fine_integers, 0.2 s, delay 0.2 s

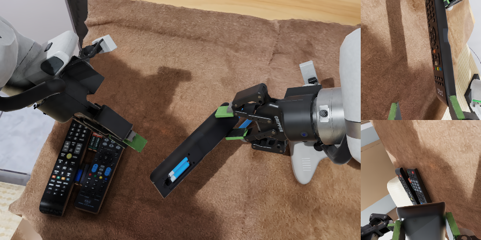R 514 8 116, -1 86 -51, -27 -50 -83, 49. L 422 153 137, -6 -77 -64, -32 -59 74, 57. Camera 152 -5 750, 48 13 -87, 27 -96 0
51400,814,11580,-20962,2815,1715,4880,42248,15345,13708,22309,-3954,989,5734

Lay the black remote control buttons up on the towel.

54369,3220,14241,-17596,1003,548,862,45761,15079,15245,18861,-2169,53,7052
